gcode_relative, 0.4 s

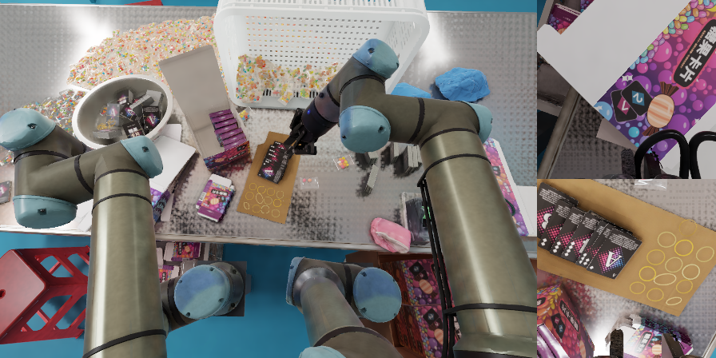R 369 -9 253, -7 43 -90, -99 -16 0, 27. L 250 450 205, 0 0 -100, 94 33 0, 9. Camera 34 38 852, 37 2 -93, 1 -100 -2

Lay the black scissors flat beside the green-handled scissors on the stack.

T1 G91 G1 X0.0 Y0.0 Z0.0 A0.0 B0.0 C0.0 S28.2
T2 G91 G1 X34.5 Y-110.1 Z2.7 A0.1 B-0.3 C-6.2 S0.1
